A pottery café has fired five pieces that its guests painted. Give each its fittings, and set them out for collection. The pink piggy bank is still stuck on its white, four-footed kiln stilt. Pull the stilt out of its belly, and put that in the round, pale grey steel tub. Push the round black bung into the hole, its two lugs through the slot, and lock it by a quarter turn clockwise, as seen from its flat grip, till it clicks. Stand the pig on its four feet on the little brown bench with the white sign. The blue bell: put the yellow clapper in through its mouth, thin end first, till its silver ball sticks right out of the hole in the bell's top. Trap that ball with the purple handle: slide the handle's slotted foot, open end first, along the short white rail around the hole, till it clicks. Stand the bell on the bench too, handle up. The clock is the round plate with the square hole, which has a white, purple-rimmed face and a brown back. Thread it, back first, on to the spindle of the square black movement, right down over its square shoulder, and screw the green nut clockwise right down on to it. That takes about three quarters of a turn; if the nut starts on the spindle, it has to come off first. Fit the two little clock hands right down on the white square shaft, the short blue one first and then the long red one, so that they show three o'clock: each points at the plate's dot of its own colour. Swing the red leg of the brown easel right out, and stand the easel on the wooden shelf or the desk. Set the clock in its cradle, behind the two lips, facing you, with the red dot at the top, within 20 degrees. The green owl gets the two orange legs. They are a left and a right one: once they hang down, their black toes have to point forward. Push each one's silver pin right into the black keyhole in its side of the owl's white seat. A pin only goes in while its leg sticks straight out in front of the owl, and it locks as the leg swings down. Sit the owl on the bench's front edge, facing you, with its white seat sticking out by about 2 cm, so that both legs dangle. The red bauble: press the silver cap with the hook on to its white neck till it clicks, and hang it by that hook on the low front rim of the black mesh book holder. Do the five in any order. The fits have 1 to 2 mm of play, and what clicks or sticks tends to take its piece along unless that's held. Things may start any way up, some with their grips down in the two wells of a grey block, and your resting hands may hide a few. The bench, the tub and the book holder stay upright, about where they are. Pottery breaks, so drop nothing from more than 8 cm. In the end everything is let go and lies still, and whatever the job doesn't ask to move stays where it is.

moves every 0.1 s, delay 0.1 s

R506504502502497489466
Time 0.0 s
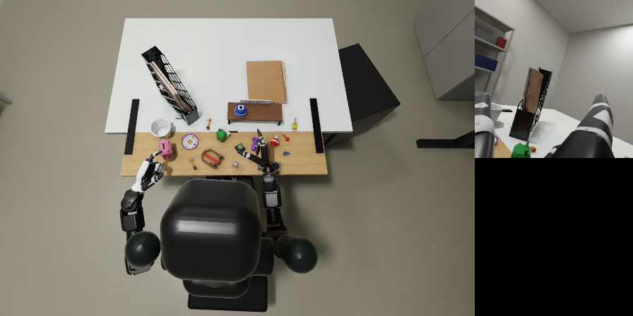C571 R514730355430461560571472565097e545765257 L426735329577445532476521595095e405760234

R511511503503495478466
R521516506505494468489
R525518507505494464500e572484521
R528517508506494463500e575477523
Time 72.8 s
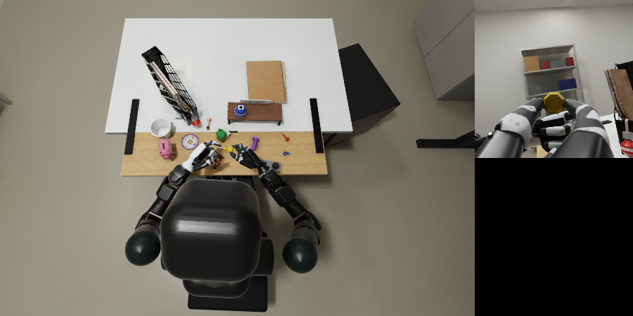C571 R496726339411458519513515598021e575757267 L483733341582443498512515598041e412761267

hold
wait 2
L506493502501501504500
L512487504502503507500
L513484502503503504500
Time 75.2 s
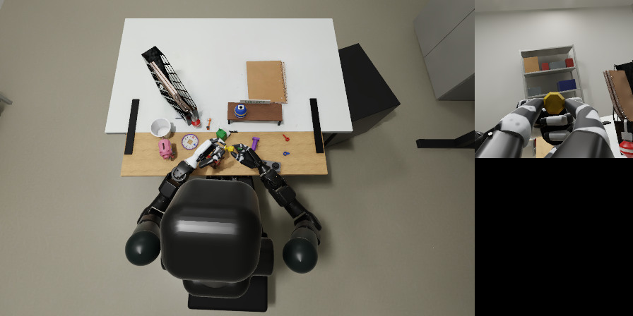C571 R497726340411458519513516598022e575757267 L490728341585448495514513598019e413760273

R500500500500500500515
R500500500500500500505
hold
hold
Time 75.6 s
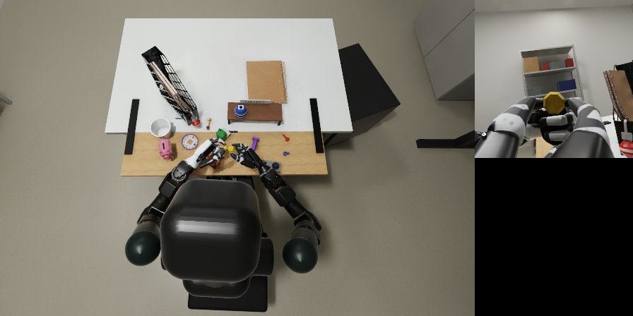C571 R497726340411458519513516598036e576756268 L490727341585448495514513598019e413760273

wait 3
R502481503
R503461507
R517451505
R530451503504500499500
R532464502503501497500 L506508501505504509490
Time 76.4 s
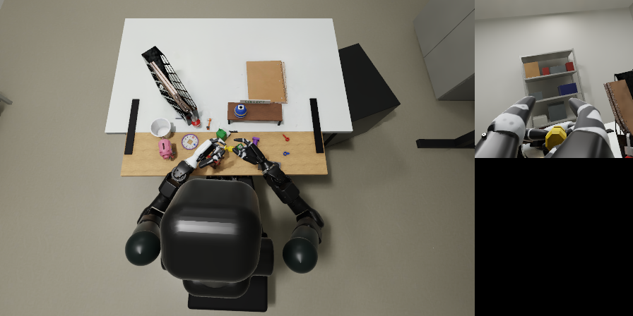C571 R502711341412456519512518598036e580753271 L490727341585448494514513598019e412759275

R530474501502501497500 L511516503510508518490
R522482500 L513520506515510524490
R516487501e523483505 L514520508518511527490
R508493501e518486505 L516519508518512527490
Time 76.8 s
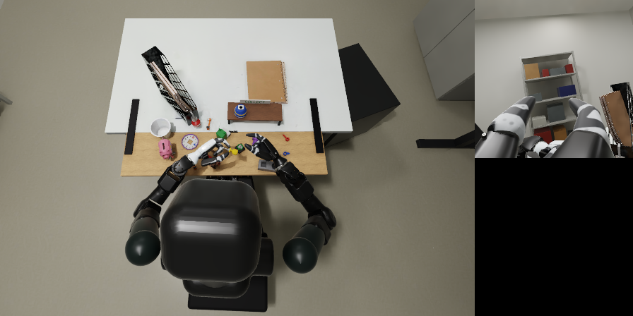C571 R511703341412457520513518598036e589748273 L495736342594478476525501597019e410754284

R504496501 L516517509518513527490
R502498501 L517517508518513527490
L517516509519513527490
L519516507519513526490
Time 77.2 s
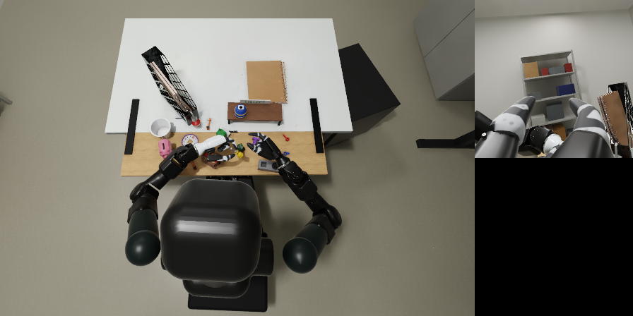C571 R512703341411458520514517598036e592745274 L501744344590516460541491591019e409745298

Re506494503 L521515507518513526490
Re507493503 L522516506518513526490
L523515505518514526490
L523515505518514526490
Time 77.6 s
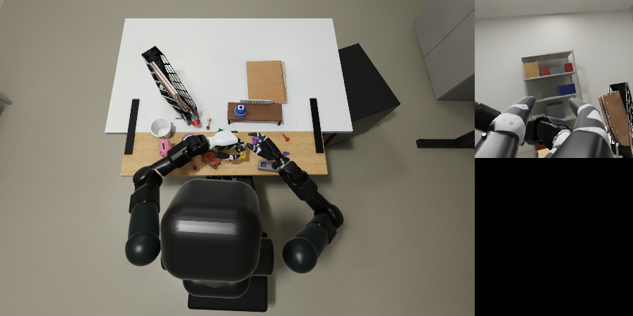C571 R512703341411458519514516598036e593744274 L507754346569558456560489579019e415734311

L523515505518514525490
L520517503514511519490
L517520501510509515490
L510522500505505508490
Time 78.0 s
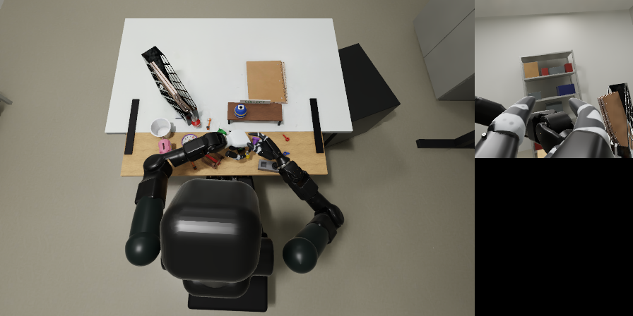C571 R512702341411458520514516598036e593743274 L515762348538585465575494565019e427726319

L505522497501502502490
L502516498
L500512498
Re504496502 L501507498
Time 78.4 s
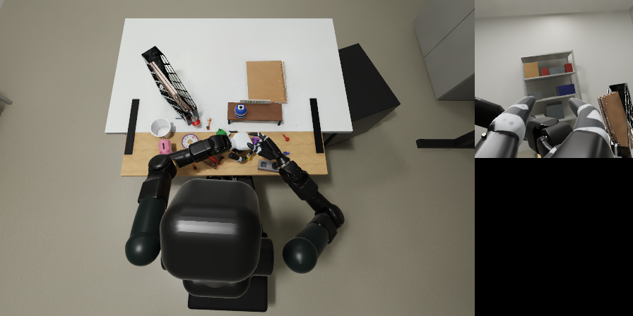C571 R512702341411458519514516598036e594743275 L516768348535587465576495564019e430726319

Re504496502 L501505498
L501503499
L501502499
L502501499
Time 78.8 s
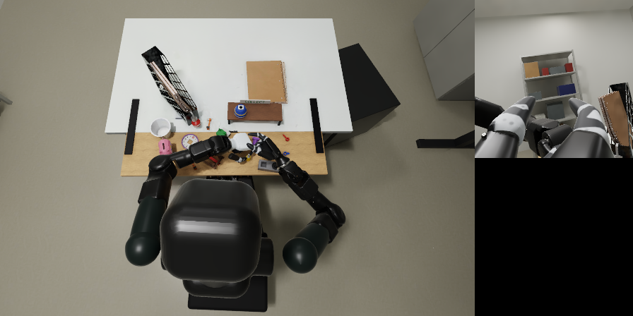C571 R512703341411458519514516598036e594742275 L516769348535587465576495564019e430727319

L502501499
L501501499
hold
hold
